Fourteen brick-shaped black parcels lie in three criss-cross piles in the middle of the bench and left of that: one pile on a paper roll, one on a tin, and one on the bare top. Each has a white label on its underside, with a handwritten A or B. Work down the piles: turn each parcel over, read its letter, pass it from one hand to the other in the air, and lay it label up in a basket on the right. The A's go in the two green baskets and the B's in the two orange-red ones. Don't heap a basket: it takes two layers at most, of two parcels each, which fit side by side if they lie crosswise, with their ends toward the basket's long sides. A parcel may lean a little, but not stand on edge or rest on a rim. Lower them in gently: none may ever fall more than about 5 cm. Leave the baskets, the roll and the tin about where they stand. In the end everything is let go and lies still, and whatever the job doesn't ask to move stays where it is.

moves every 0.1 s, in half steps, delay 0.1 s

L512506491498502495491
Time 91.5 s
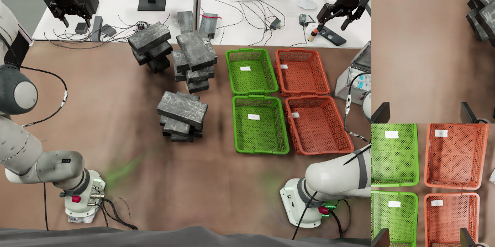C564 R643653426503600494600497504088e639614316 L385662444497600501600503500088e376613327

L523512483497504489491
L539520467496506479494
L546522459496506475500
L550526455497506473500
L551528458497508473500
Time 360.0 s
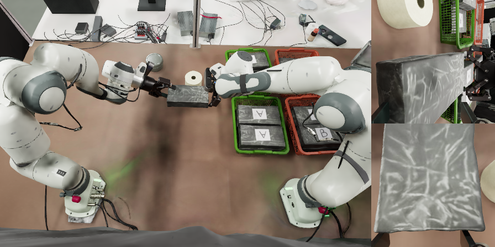C564 R531750410467594501504501600088e612626329 L484737412585552497552414497088e392620338

R492496567 L535492561
R492496567 L535492561
R495496566 L535492561
R493496565 L535492561
R492498567 L535492561
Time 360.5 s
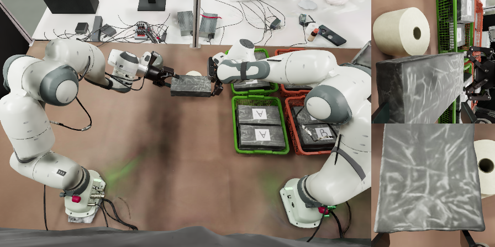C564 R535750427467594501504501600088e612632338 L488737429586552497552414497088e395628348

R492496567 L535492561
R493498565 L535492561
R494498563 L534494558
R492500555 L533494551
R487500539 L527496534
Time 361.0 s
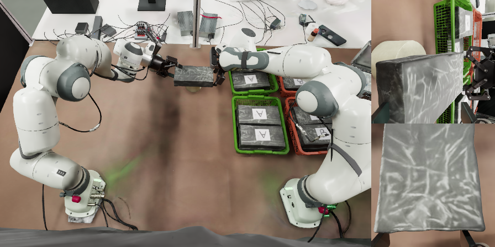C564 R539750443467594501504501600088e612640346 L492737446586552497551414497088e398637357

R483506527 L524504523
R482512520 L523508515
R482516520 L523512515
R482510515 L522506510
R480506507 L520502502
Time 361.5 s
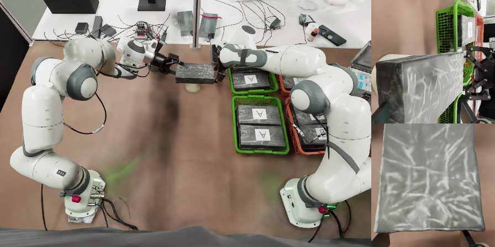C564 R541753450467595501504501600088e612646350 L494741453586552497552414497088e400643361

R478508502 L518504496
R478512502 L518508496
R477514503 L517508498
R477512503 L517506498
R478506502 L518502496
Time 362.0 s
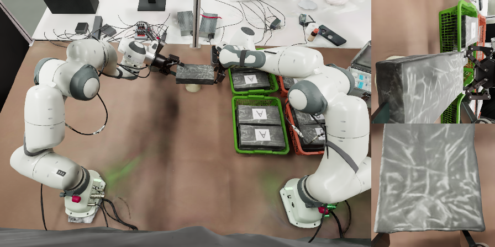C564 R541757451468595500504501600088e611648352 L494744453585552496552414498088e400646363

R478500502 L518498496
R479500500 L518498496
R479500500 L518496496
R479500500 L518496496
R478500499 L518498496
R479500500 L518498496
R479500500 L518496496
R478500499 L518496496
R491500500 L506498497
R505500498 L495496497
R526482499 L470492497500500496491
R546464496 L445490499499500497491
R541442496 L438472495498500495494
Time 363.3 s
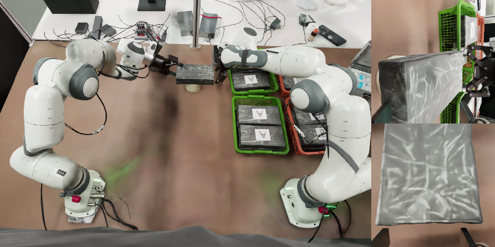C564 R544755451466594501504500600088e613646351 L491744453586550496550414498082e399645363

R525436493 L450456488499502490500
R516436493 L463448484500502488500
R523438492499502497500 L463446484500500488500
R528438491499502493500 L463446484500500488500
R527438488499500490500 L463446484500500488500
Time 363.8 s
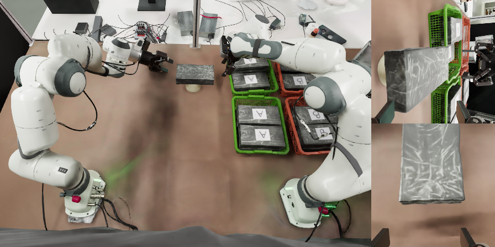C564 R551738450466594501505500600088e618636345 L479732451590543496543410498079e391637359

R525440484499500490500 L464446482498500487500
R528440486500500491500 L465446485498500487500
R531440485500500491500 L478470490499502493500
R529440484499500490500 L493492496
R529440484499500490500 L504506497
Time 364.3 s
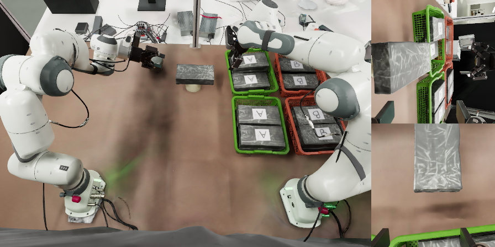C564 R558721446473596501504500600088e621629338 L471720448594535496535406498079e386631355

R527438488500500491500
R527438488500500491500
R528438486499502490500
R528438486499502490500
R527438488500500488500
